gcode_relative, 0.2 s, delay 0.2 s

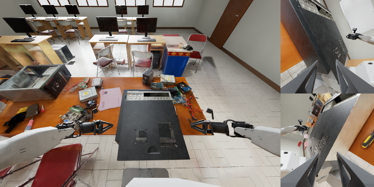R 371 -262 240, 26 86 -44, 44 -52 -74, 49. L 371 247 238, 30 -85 -43, -44 -53 73, 50. Base. Head 0 50. Camera 158 62 784, 65 0 -76, 1 -100 0

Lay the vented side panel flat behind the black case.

T1 G91 G1 X-26.0 Y1.1 Z-6.0 A-1.0 B7.5 C-0.2 S50.0
T2 G91 G1 X-23.8 Y-2.8 Z-5.1 A0.4 B7.3 C0.2 S49.7
